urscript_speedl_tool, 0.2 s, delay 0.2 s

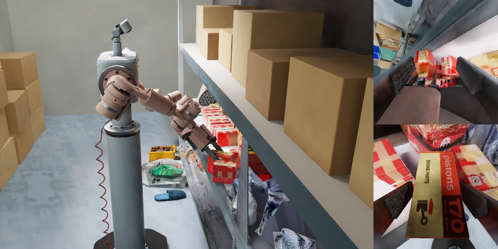R 169 798 1711, 67 68 -30, -41 0 -91, 79. L 71 796 1844, 58 66 -47, 63 1 78, 73. Camera 893, 0 34 94, 100 0 0

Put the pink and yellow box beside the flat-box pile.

speedl(in_tool([0.065, 0.013, -0.132, 0.11, -0.15, -0.12]), a=5) # right
rq_move(15) # right
speedl(in_tool([0.000, 0.000, 0.000, 0.00, 0.00, 0.00]), a=5) # left
rq_move(31) # left
